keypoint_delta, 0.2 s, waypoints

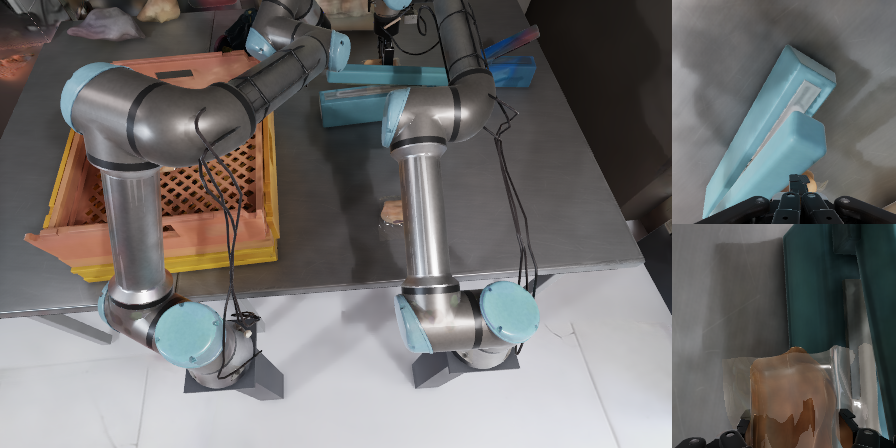R 132 841 1024, 1 98 -20, 9 -20 -98, 69. L -14 713 923, 40 87 30, -61 1 79, 0. Camera 942, -2 88 48, 100 2 0

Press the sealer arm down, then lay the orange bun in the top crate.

R500500500500499496500501505 L498524500497501503503501496
